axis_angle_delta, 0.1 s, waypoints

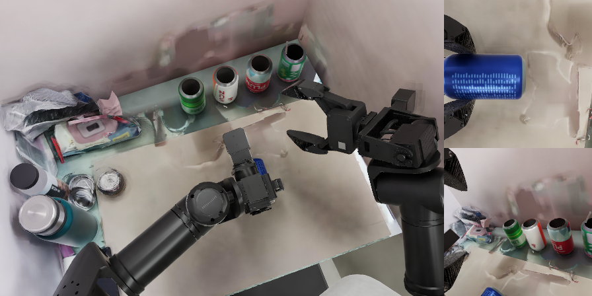R 468 -165 278, 64 54 -54, -64 0 -77, 86. L 370 -102 43, 12 -22 -97, -3 -98 22, 61. Camera 206 55 1023, 29 -10 -95, -33 -95 0

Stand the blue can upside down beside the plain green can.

right position: 0.1 -0.1 0.0; rotation: -0.14 -0.56 0.82 0.4
left position: 0.3 0.0 3.0; rotation: -0.59 -0.51 0.63 0.5; gripper: 4.4
